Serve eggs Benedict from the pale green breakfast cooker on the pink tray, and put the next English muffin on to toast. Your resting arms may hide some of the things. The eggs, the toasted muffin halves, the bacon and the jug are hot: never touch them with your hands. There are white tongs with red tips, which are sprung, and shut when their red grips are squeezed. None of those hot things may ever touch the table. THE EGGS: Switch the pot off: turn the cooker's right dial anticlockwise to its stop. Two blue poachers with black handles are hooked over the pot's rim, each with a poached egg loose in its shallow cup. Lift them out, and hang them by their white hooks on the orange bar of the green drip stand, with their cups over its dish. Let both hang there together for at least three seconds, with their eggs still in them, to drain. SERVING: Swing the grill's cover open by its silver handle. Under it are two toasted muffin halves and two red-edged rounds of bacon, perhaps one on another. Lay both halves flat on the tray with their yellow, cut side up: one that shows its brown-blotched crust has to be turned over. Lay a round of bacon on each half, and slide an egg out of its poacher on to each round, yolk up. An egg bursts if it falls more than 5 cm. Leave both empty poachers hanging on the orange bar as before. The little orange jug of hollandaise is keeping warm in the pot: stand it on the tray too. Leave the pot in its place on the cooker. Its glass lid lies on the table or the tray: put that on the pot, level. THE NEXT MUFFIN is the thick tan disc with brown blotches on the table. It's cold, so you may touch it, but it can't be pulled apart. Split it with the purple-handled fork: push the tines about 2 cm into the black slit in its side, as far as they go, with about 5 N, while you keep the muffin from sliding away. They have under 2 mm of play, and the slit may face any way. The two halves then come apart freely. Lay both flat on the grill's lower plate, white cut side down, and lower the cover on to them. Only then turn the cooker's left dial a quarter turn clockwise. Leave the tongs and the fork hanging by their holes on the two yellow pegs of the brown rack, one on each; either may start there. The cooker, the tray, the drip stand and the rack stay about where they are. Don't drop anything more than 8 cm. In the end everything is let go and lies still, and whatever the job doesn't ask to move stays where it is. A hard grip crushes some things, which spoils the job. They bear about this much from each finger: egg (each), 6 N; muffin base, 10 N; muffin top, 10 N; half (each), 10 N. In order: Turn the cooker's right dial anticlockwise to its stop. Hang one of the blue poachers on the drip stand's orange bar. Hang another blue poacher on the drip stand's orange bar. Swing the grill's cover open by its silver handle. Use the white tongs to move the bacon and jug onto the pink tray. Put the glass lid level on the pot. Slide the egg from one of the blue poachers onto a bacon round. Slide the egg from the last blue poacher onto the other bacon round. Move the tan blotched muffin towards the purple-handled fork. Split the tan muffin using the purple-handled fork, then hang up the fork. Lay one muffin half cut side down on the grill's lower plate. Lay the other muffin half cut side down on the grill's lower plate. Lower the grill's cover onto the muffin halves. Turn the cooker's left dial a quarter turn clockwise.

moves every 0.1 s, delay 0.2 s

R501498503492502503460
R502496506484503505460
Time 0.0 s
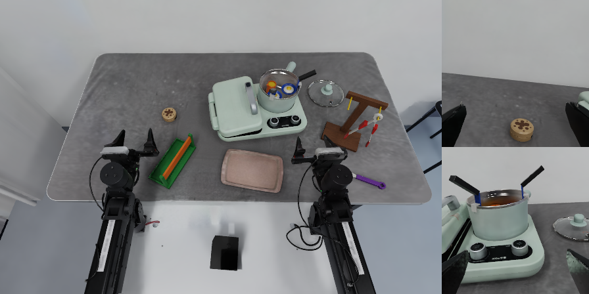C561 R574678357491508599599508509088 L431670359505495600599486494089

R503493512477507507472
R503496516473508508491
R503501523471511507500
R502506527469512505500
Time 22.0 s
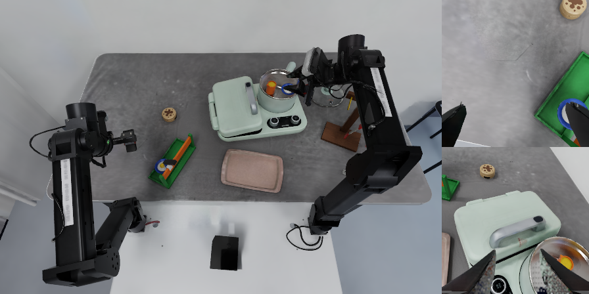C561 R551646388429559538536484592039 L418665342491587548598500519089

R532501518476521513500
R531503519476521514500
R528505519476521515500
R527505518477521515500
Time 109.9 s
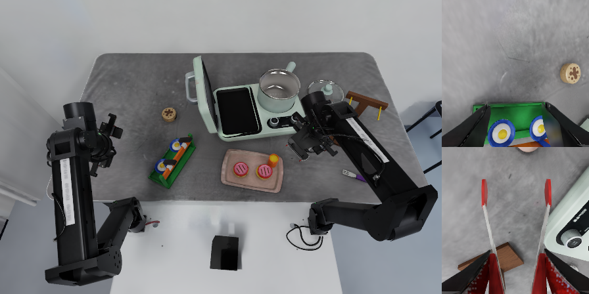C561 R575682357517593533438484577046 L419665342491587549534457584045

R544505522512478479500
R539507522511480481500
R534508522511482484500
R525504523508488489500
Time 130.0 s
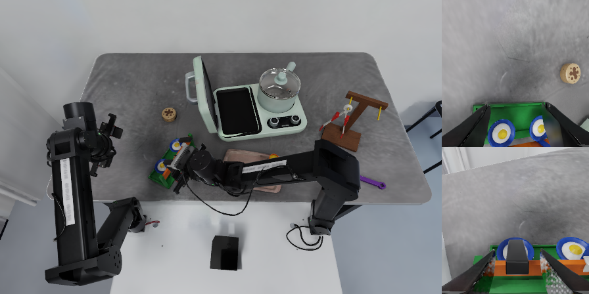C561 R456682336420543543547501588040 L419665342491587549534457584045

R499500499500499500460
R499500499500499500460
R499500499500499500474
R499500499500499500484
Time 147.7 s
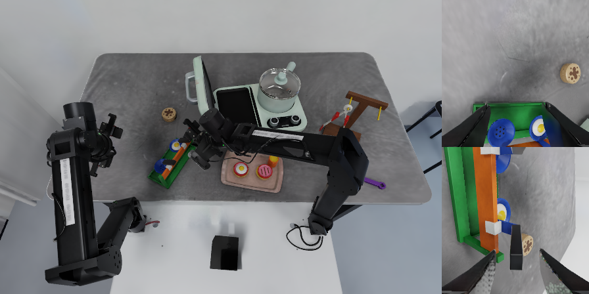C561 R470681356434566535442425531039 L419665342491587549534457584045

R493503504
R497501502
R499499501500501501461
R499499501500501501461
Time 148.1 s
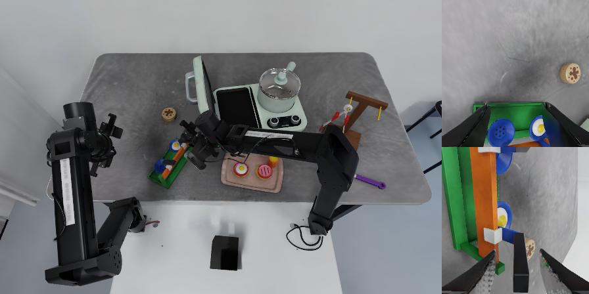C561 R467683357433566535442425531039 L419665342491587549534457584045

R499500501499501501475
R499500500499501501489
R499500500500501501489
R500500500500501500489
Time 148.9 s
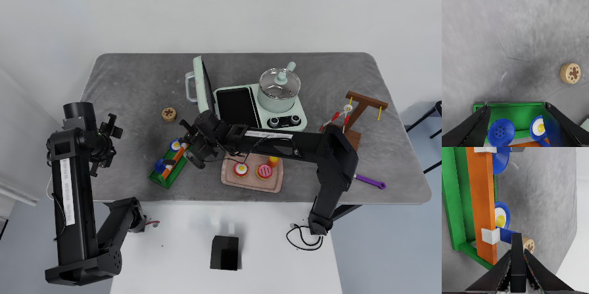C561 R467683357434566535442425532011 L419665342491587549534457584045

R493467504502500503490
R491463504502500503490
R495469502
R496474501
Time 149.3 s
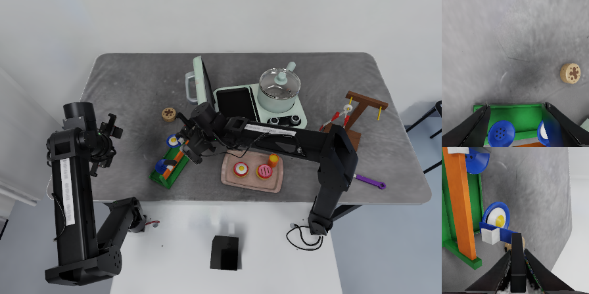C561 R465674359433565536443424532011 L419665342491587549534457584045

R511487492499504499490
R525496483499507499490
R539500475499511499490
R545498474499513500490
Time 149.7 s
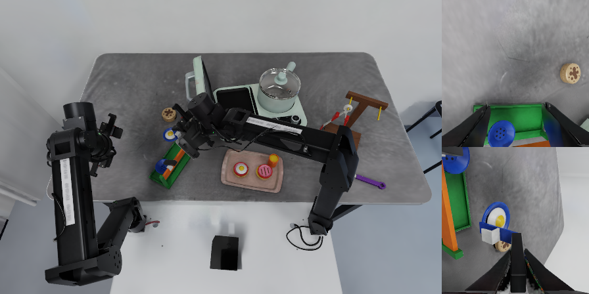C561 R468666356435566538444425534011 L419665342491587549534457584045

R550498474499515500490
R553500476499515500490
R557503478498516499490
R558504480498517499490
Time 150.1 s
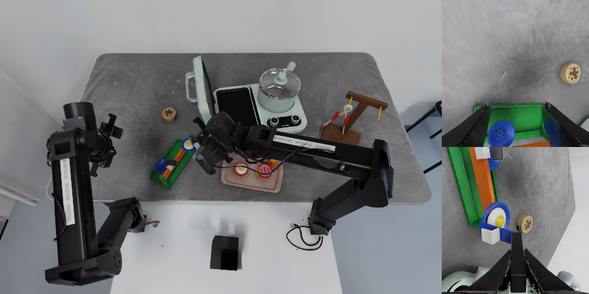C561 R485666345442566547450425543011 L419665342491587549534457584045

R559505481499518499490
R560507481499518499490
R560508482499517498490
R560510482499517498490
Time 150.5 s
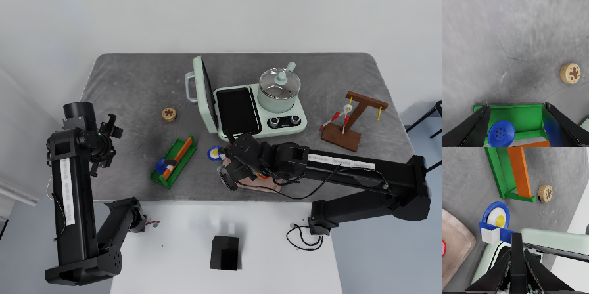C561 R504667337452568555457427553011 L419665342491587549534457584045

R560513481499515499490
R560515481499514499490
R557516482499512499490
R554518485500510499490
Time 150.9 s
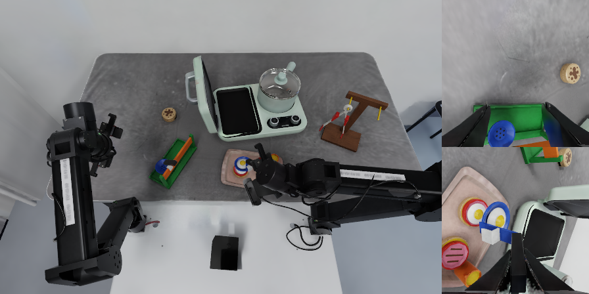C561 R528672327464570562466429561011 L419665342491587549534457584045

R546517490500508499490
R539515494501507499490
R523507499502505500490
R512501503502504501490
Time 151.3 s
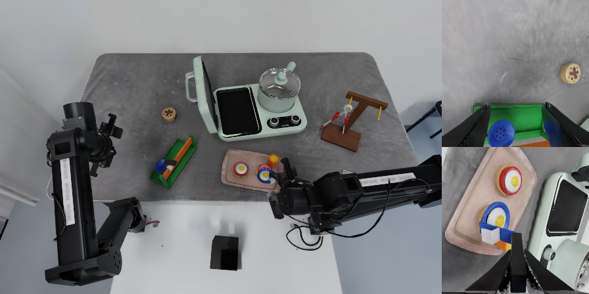C561 R542678321469572562469431565011 L419665342491587549534457584045

R504497504503502502490
R502497504503501501490
R503497504
R502497504
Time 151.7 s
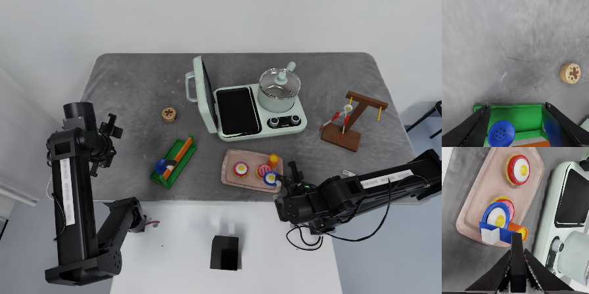C561 R546680320471572563471431566011 L419665342491587549534457584045

R502498503
R501499502
hold
hold
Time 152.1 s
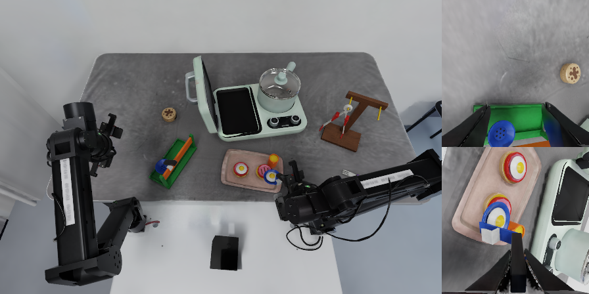C561 R546680321471571564472429565011 L419665342491587549534457584045

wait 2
R499501505495499498490
R497501509490499496490
R491502509484497495490
R487502509481495494490
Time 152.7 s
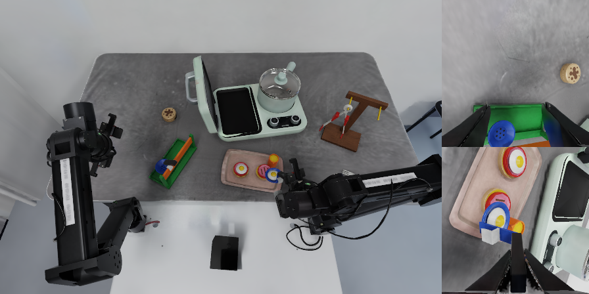C561 R548680323475573563472432568011 L419665342491587549534457584045

R485503511479494492490
R484504512477494492490
R483504513475494492490
R484503513475495492490
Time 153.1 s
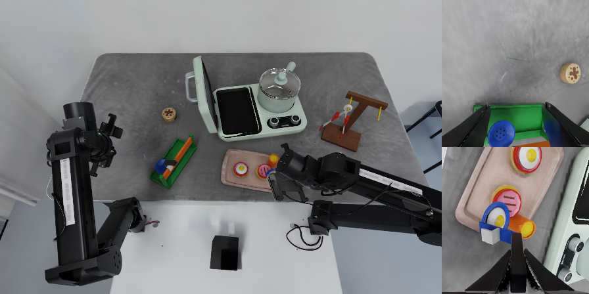C561 R545681330486590541467456584011 L419665342491587549534457584045

R486503511478496494490
R489503507481496495490
R492502504485497497490
R493501501488498498490
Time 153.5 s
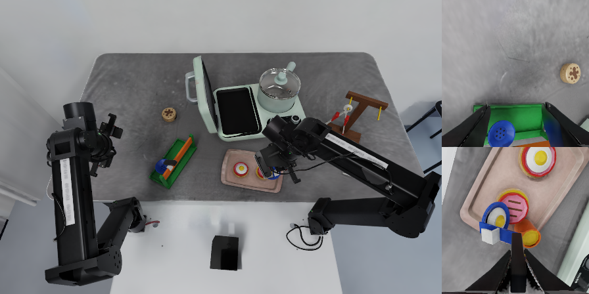C561 R542682336494598519463480591011 L419665342491587549534457584045

R494500499490498499490
R494501498492498500490
R495501498493498500490
R495501497493499500490
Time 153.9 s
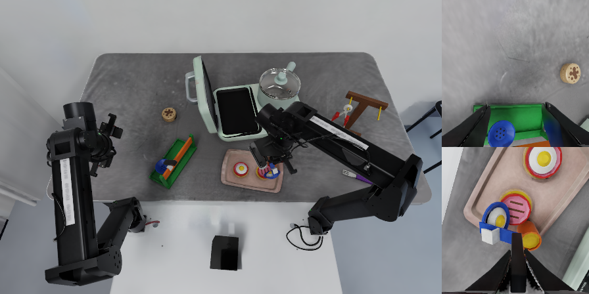C561 R540682339500600507461493592011 L419665342491587549534457584045

R495501498493499501490
R494501498492499501490
R494501498492499500490
R494501497492499500490
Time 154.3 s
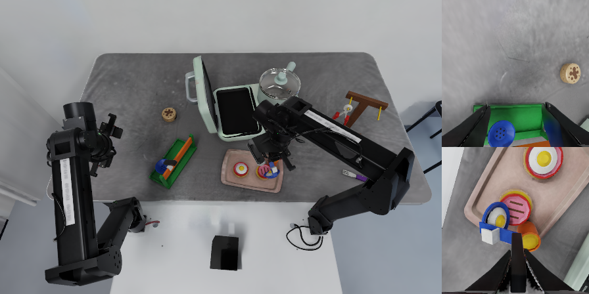C561 R540682340501600503461497592011 L419665342491587549534457584045

R495501497493499500490
R495500497493499501490
R495501497492500500490
R495501498491500500490
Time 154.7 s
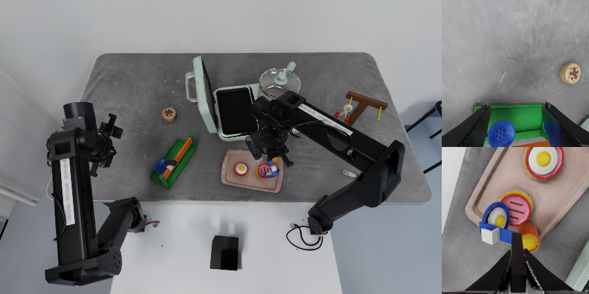C561 R539682342504600498461503592011 L419665342491587549534457584045

R494502499489499499490
R494501500487499498490
R495500497486499497490
R497498493487500498490
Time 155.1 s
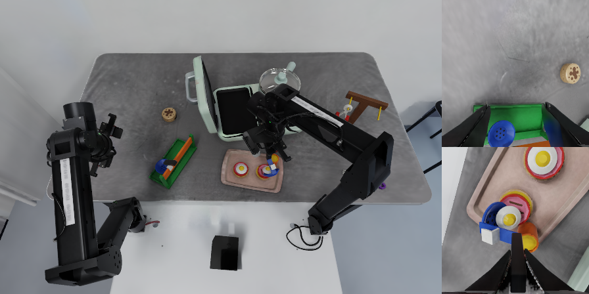C561 R538683344506599491462511592011 L419665342491587549534457584045

R500495485492500500490
R503494481496500502490
R504491477503500505490
R505490475507500507490
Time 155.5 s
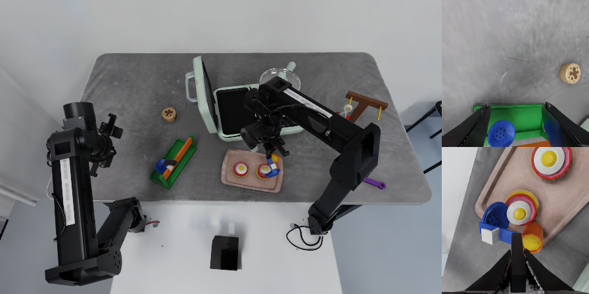C561 R539682343510598484462519590011 L419665342491587549534457584045

R505489477510500508490
R505491479511500508490
R501496486506501505490
R498499493500501503490
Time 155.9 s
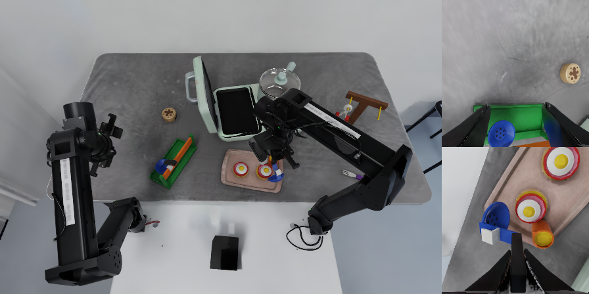C561 R542677334502600499459501591011 L419665342491587549534457584045

R496502497497501502490
R496502496497500501490
R496501496497500502490
R496501496497500502490
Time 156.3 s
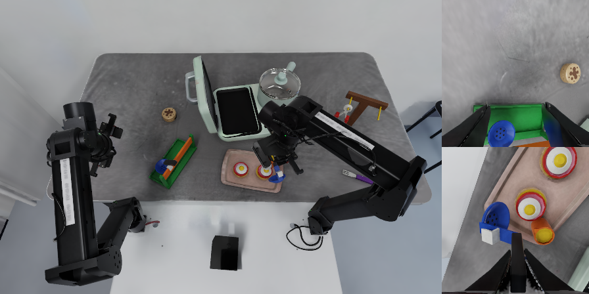C561 R543676334501600502460499592011 L419665342491587549534457584045

R497501496
R498501497
hold
hold
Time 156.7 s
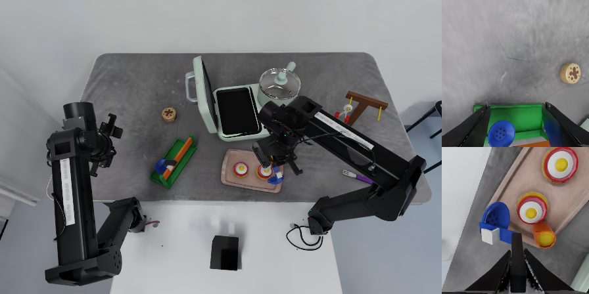C561 R542677333500600500460500592011 L419665342491587549534457584045

hold
hold
R488493504504497503490
R475486508507494506490
R461480515511491510490
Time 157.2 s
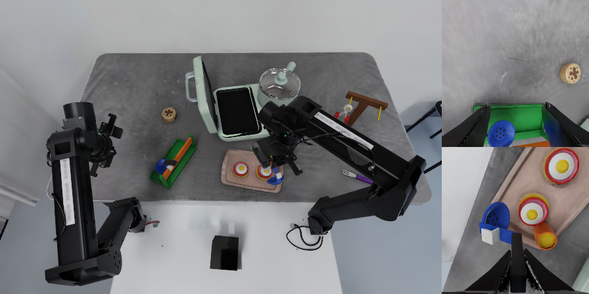C561 R541677332499600500460500592011 L419665342491587549534457584045

R454479518514490512490
R448480520516489514490
R444481521517488515490
R441484522518487515490
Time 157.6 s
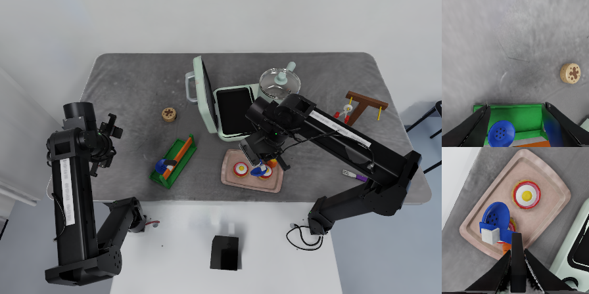C561 R527670337486598511451483586011 L419665342491587549534457584045

R440486523518487516490
R439488524519487517490
R438490524519486517490
R438494523519486517490
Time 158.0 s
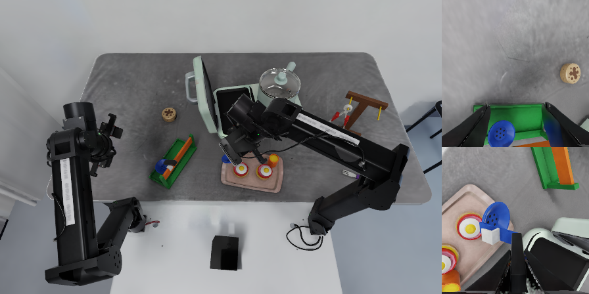C561 R506666344465590526443458571011 L419665342491587549534457584045

R437495523519487517490
R439498521518487517490
R442499520518487517490
R452501517515489514490
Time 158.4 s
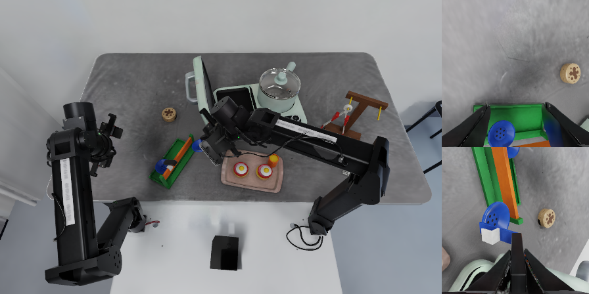C561 R482668353442573536443432547011 L419665342491587549534457584045

R459500514513491513490
R475497509508495509490
R488494505505498505490
R496492503503500503490
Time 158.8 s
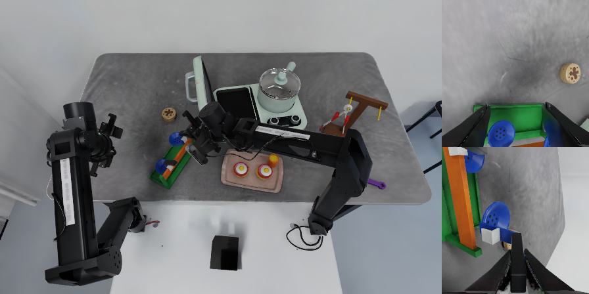C561 R469671357430561538448421532011 L419665342491587549534457584045

R497494503
R497494503
R497494503
R498496502
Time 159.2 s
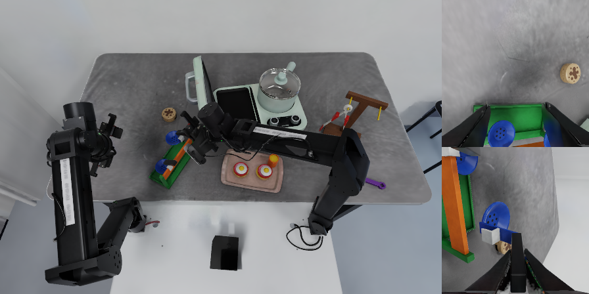C561 R467670357428559538449419529011 L419665342491587549534457584045

R499497502
R500498501
hold
hold
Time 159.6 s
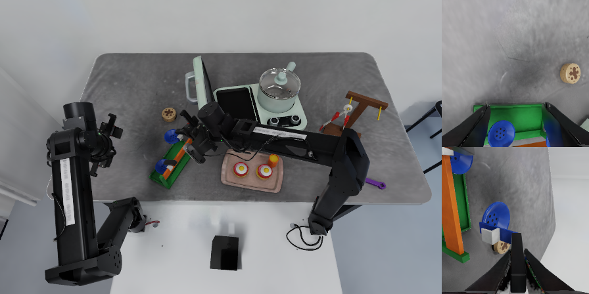C561 R467669358428558539450418529011 L419665342491587549534457584045

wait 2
R501509500
R502518499
R504523498
R504521499
R503518499
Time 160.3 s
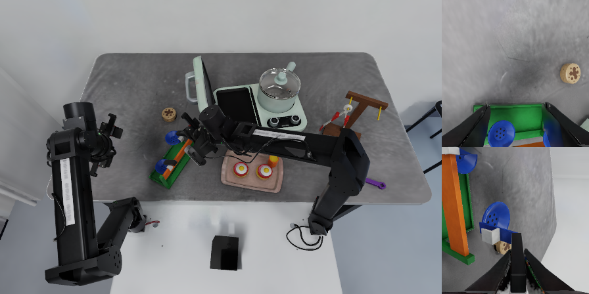C561 R468674357428557539450418528011 L419665342491587549534457584045

R502515500
R501514500
R501514500
R501514501
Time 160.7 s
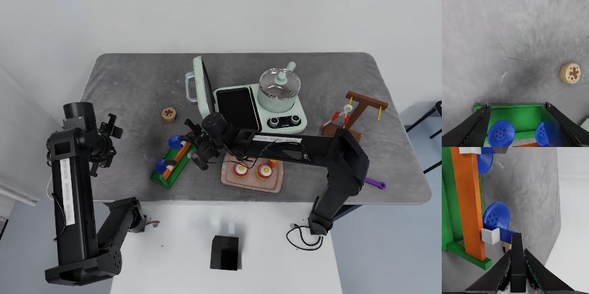C561 R469679357428557539450418528011 L419665342491587549534457584045

R500514501
R500511501
R500505501
R500503500499500499529
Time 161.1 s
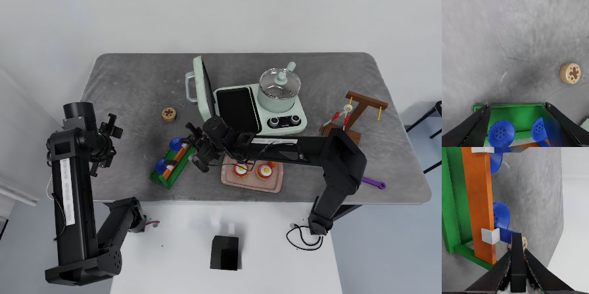C561 R469683357428557539451418528011 L419665342491587549534457584045

R500503500499500499529
R501504500499500499523
R501505500499500499506
R501504500
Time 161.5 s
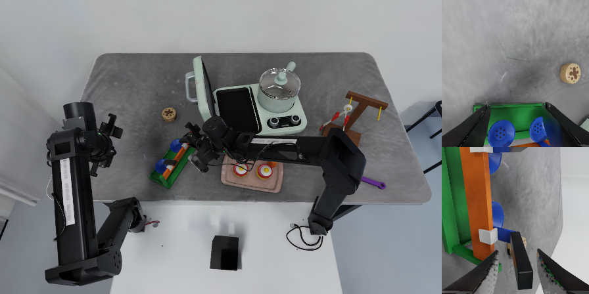C561 R468683357428557540451417528038 L419665342491587549534457584045

R501504499
R501503499
hold
hold
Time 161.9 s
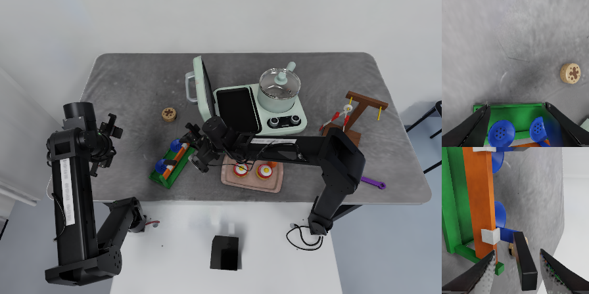C561 R469684357428557539450418528039 L419665342491587549534457584045

hold
hold
R506494497 L503504508503508502533
R512487494 L505508516505516503533
R515482493 L507511524508525505520
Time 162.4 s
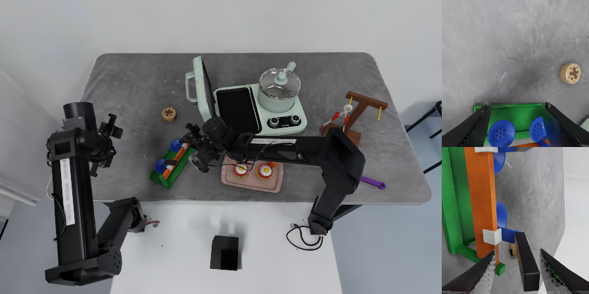C561 R469684357428558539450418528039 L419665343491587549536457583058

R514483493 L508512528510529506500
R525491493497503500500 L510512531511532507500
R536496493494506500500 L511512532511533507500
R549498493490509500500 L510512533511534507500
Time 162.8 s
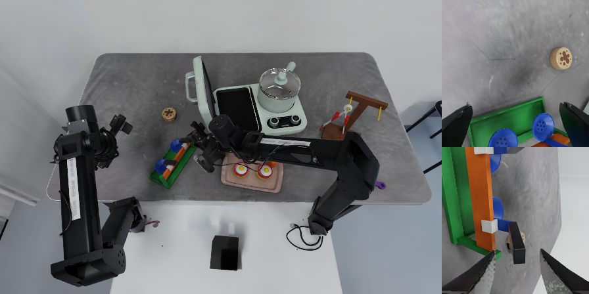C561 R474678354428557539451418529039 L421670350502582557559453566078

R556499493488510501500 L510512532512534507500
R562501492486511502500 L511511532512534507500
R563504492485511502500 L512511531512534506500
R563506492485511502500 L511511531512534506500
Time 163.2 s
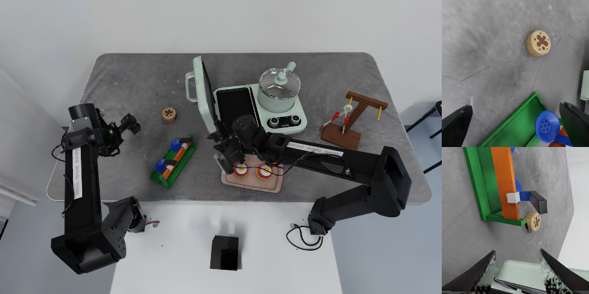C561 R496677351432561541458422546039 L425677363523576562584453527078

R563508492485511502500 L511512530513534506500
R563510491485511502500 L511511530513534506500
R562512491485511502500 L512509531514534506500
R562513490485511502500 L512509530513534506500
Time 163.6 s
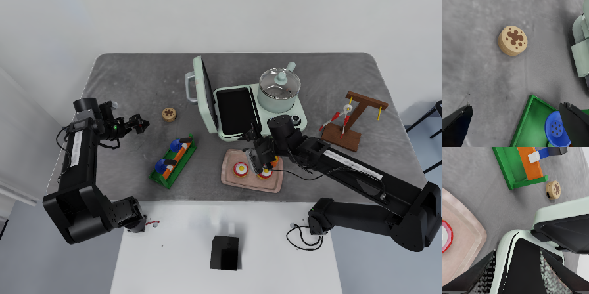C561 R518678350436565541468429563039 L428682372540571558590457491078

R561514489486510501500 L513510529513535506500
R560514489486510501500 L512511528513535506500
R559514488487510501500 L513513526512534505500
R558514487487509502500 L513513524511534504500
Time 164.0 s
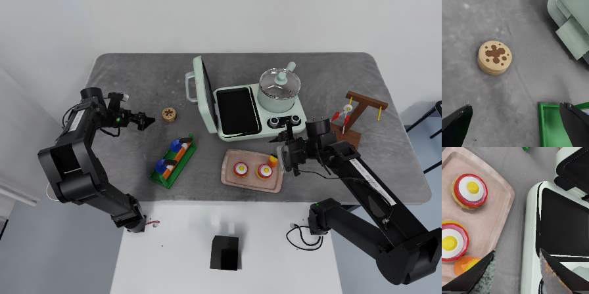C561 R543683348441570540484441579039 L431687384556568547581468451078

R556513488488509502500 L514513524510534504500
R556513487488508502500 L514514523510534504500
R556512488489508502500 L514514522510534503500
R556512487489508502500 L513514521509532503500
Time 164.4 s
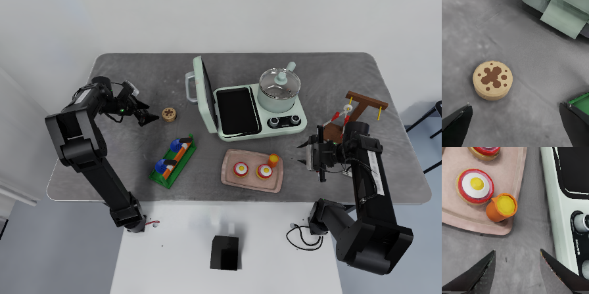C561 R567689345447576537501456590039 L434693395566568530555483419078

R556512487488508502500 L512514519508531503500
R557513486487508502500 L510513515506527502500
R557513486487508503500 L508513511504523502500
R556513485487508503500 L506508503501514500500
